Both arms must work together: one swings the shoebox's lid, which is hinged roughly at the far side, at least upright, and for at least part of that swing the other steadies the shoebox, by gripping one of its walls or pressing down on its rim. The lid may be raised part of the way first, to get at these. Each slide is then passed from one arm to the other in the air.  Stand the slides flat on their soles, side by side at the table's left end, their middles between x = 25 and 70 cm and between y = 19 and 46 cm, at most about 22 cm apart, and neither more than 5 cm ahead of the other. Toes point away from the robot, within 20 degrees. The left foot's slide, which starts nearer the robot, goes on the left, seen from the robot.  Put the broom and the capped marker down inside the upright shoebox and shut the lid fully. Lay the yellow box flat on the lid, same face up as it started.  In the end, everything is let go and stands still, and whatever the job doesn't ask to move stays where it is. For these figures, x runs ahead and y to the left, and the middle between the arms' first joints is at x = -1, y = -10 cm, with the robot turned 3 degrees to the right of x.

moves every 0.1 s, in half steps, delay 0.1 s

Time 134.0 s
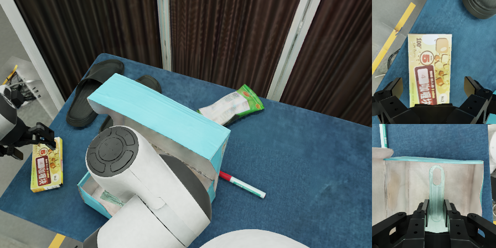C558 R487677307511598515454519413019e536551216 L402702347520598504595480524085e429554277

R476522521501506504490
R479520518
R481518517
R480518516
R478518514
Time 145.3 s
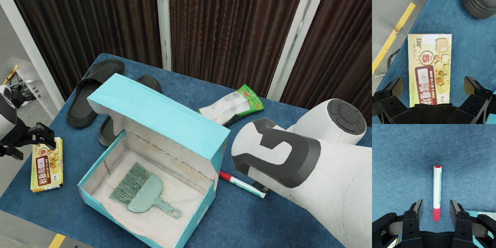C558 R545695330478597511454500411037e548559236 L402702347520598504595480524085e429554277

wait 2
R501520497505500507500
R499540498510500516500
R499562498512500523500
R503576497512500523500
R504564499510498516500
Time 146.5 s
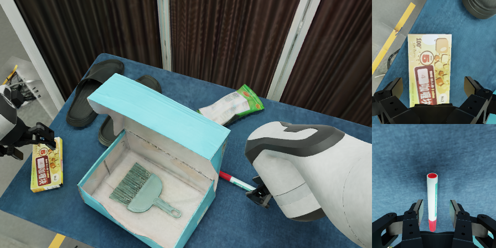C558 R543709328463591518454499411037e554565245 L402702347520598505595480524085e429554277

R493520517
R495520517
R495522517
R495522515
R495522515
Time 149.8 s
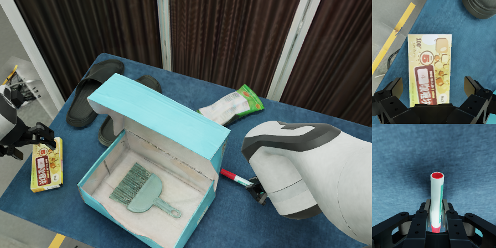C558 R544710331464591521454502411014e555566246 L402702347520598505595480524085e429554277

R542370464
R543362459494502502490
R534380458494502502490
R526402459492502503490
R511438464492502503490
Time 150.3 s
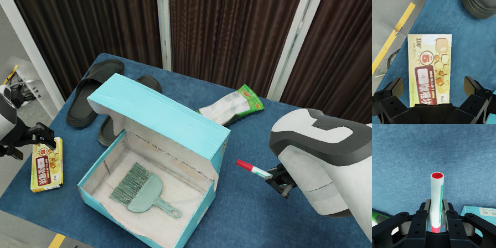C558 R553689328464591522455503411014e553557232 L402702347520598505595480524085e429554277

R503466471492502503490
R498484477492502501490
R495492480492502501490
R497492484492502501490
R497490486492502503490
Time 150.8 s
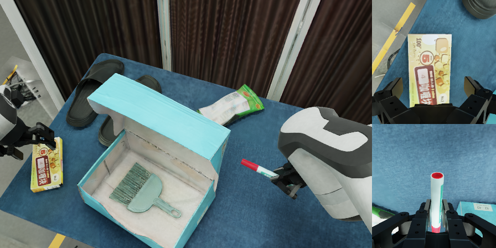C558 R553686326464591521454503411014e552554227 L402702347520598505595480524085e429554277

R496488489
R498488494
R499492496
R497496499
R496500499
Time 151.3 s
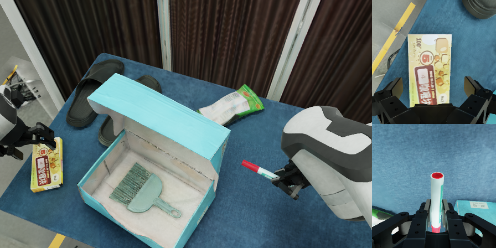C558 R553684325463591519454500411014e552554225 L402702347520598505595480524085e429554277

R497502499
hold
hold
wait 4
R489498474
R479494446
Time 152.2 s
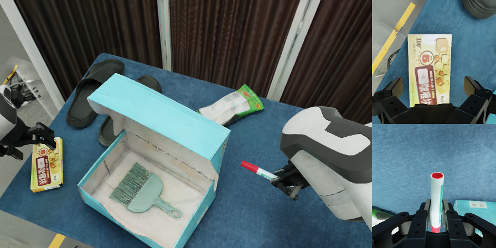C558 R553684324463591519454499411014e552554224 L402702347520598505595480524085e429554277

R477492442
R473486429504500499490
R468482422506502498490
R465480413508502497490
R473484429508500497490
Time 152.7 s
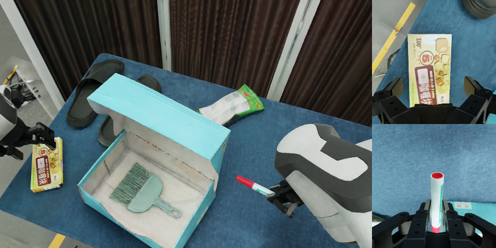C558 R549684313463591517453497412014e549551217 L402702347520598505595480524085e429554277

R474484426509500497490
R473484425509500495490
R471484417509500495490
R477488434509500495490
R467486437511500494490
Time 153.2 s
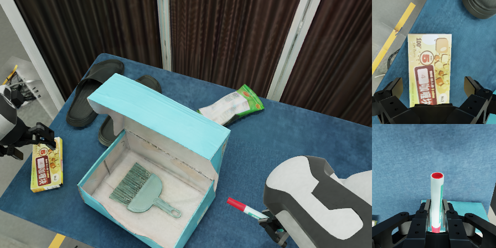C558 R543681299462591517454497411014e544549202 L402702347520598504595480524085e429554277

R455484440511502494490
R443484435511502494490
R457488450511502494490
R448488467511504494490
R437488484511506494490
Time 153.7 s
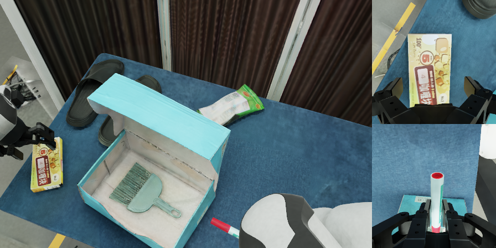C558 R533680288463591519455500411014e540549188 L402702347520598504595480524085e429554277

R420490495510506492490
R436494499508506493490
R436498512506506494490
R435500525507506495490
R426500537509506495490
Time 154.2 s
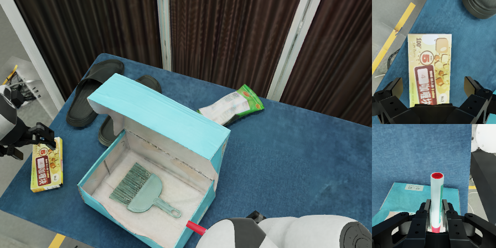C558 R520678286465591523454505411014e539550182 L402702347520598504595480524085e429554277

R437502537508504497490
R432506548506504498490
R429510557504506499490e481492583
R420512567504506499490e480494598
R433514558502506499490
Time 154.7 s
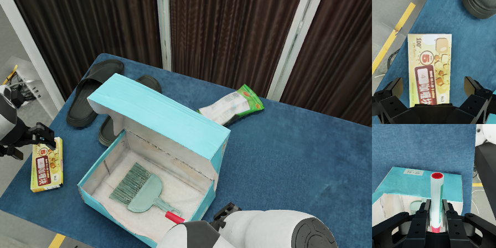C558 R508676291468591527454510412014e537550186 L402702347520598504595480524085e429554277

R433516562502506499490
R435516568502506499490
R427516575504506499490
R440514564
R434516566
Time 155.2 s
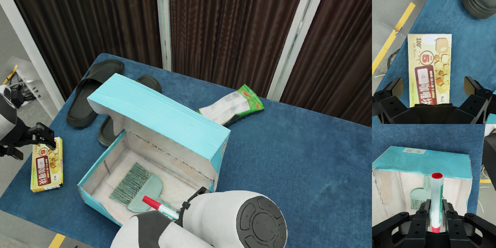C558 R494677300469590530453512413014e535549199 L402702347520598504595480524085e429554277

R433516568504504499490
R422514574504506499490
R435514563504504501490
R434514559503504503490
R440514559503504503490
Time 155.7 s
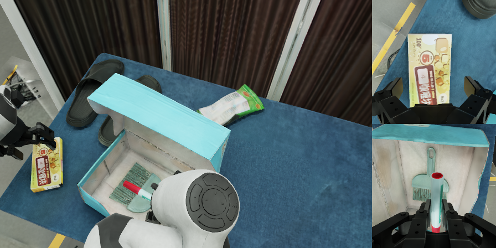C558 R484677307472591531453515413014e535550209 L402702347520598504595480524085e429554277

R442512559503506503490
R447510555503506503490
R452510549504506505490
R462510537502504506490
R465510532502502506490
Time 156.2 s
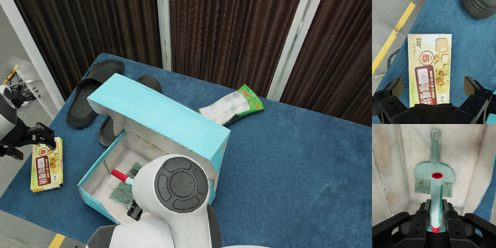C558 R476678314474591533452517414014e535552219 L402702347520598504595480524085e429554277

R468508530502502506490
R468506530
R468506530
R468508530
R468508530503502503490
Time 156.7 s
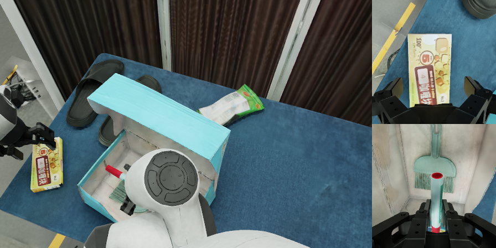C558 R473678316473591533452517414014e535553222 L402702347520598504595480524085e429554277

R473508526
R478508523
R483508519
R485506518
R488506515
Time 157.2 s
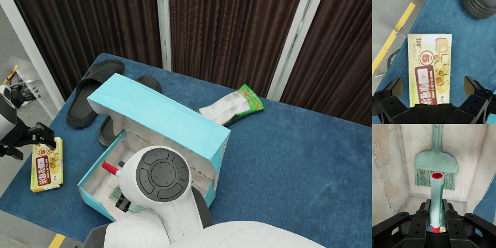C558 R471678318473590534451517415014e534554224 L402702347520598504595480524085e429554277

R491506512
R494504506
hold
hold
R501496497
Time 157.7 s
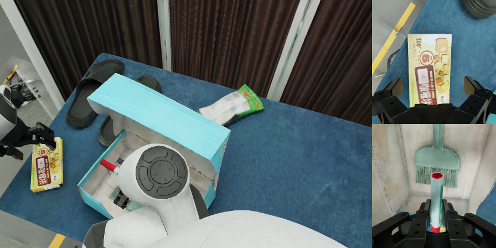C558 R470680320472590534451517415014e533555227 L402702347520598504595480524085e429554277

R503496497
R503496497
R503496497
R503496497
R503496497
R503496497
R503496497
R505522502
R508550506
R510578511
R509602514
R506614517
R502612518
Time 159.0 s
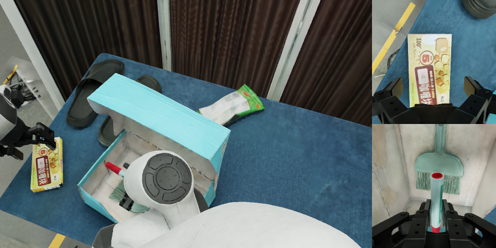C558 R472687321473590535450518415014e532558232 L402702347520598504595480524085e429554277

R497586520
R493574524
R494562525
R493554524
R497550522
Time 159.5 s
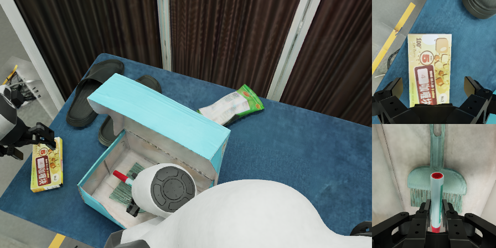C558 R473701322473590534449516416014e529565242 L402702347520598504595480524085e429554277

R497546520
R498542518
R497534516
R496532514
R496530514
